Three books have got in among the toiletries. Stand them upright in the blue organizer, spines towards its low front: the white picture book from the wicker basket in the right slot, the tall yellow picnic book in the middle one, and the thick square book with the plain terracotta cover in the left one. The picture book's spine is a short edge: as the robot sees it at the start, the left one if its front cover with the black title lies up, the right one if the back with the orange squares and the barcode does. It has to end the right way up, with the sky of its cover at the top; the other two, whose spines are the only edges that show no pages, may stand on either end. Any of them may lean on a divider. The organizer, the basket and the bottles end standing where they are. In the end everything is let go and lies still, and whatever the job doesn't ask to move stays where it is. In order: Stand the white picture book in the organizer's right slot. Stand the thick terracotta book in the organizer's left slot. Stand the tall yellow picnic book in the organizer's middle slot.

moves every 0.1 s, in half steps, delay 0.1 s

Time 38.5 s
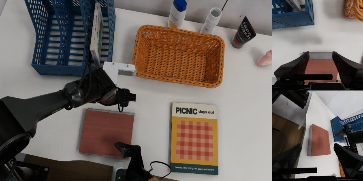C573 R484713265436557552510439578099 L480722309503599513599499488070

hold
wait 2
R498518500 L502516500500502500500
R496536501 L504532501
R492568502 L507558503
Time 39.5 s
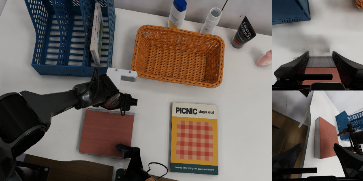C573 R484728265438558553510439579099 L482734308503599511599499487070

R494510499 L497508486498502500500
R494498499 L494504462492500502500
R496498501 L490504443488500501500
L488502427484500501500
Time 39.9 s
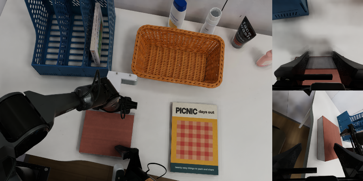C573 R483731265437557552509439579099 L481736305502600509599499486070

L489498421484500501500
L490498424484502501500
L489498429484500501500
L490498455490500502500
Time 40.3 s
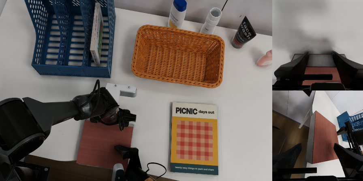C573 R483731265436557552509439579099 L480736293502600501599498486070

L493496475
R500488500 L494496491
R500478502 L495496495
R500458502504500499500 L495496495
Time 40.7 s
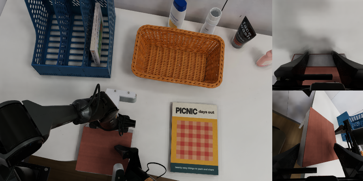C573 R482730265436557552509439579099 L480736289502600498599498486070

R503444503 L495496497
R505438503510500498484 L495498495
R509438502514502497483 L495500495
R509440506522504497472 L494502493
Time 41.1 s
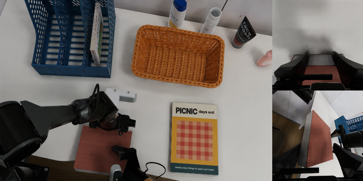C573 R481722264435556551506437577089 L480735290502600498599497486070

R511438514528506498481 L494504493
R514448516530506498477 L494504493
R511456512530504498485 L497502495
R510470510524504497465 L499502494
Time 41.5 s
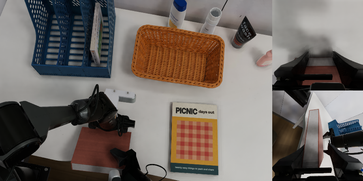C573 R481714266436549559507427568057 L479735289502600498599498486070

R509478506516504497472
R511484504512502497460
R509484506512502499465
R508484509510502500465
